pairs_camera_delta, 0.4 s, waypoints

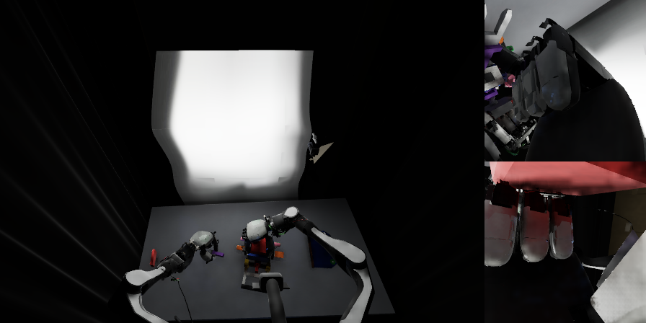R 70 408 1049, -9 100 4, 98 9 -15, 71, tips 26 124 76, 31 27 84, 25 75 10, 40 75 -2, 55 74 -17. L -130 448 1133, 87 47 17, 22 -66 72, 14, tips 35 -93 67, 34 -52 69, 16 -73 11, 31 -72 -3, 44 -72 -18. Camera 1193, -2 -71 -71

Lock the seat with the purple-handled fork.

R: position x=+2 y=-1 z=-4 rotation rx=-0.2 ry=-0.1 rz=+0.2 grip=-44 thumb thumb_x=+0 thumb_y=+0 thumb_z=+0 index index_x=+0 index_y=+0 index_z=+0 | L: position x=+8 y=-6 z=-3 rotation rx=-1.0 ry=-1.7 rz=-4.2 grip=-14 thumb thumb_x=+0 thumb_y=-1 thumb_z=+0 index index_x=+0 index_y=+0 index_z=+0 ring ring_x=+0 ring_y=+0 ring_z=+0
